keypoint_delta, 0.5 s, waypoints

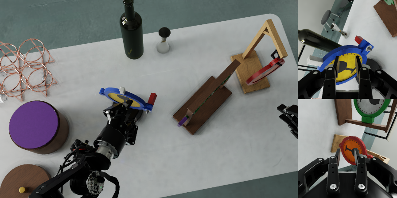R 388 823 213, -34 64 68, -41 -76 51, 35. L -50 842 232, 38 45 81, 43 69 -58, 35. Camera 1011, 0 96 30, 100 0 0

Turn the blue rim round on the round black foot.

R500500500502503498498497502 L515500508501504498497498503
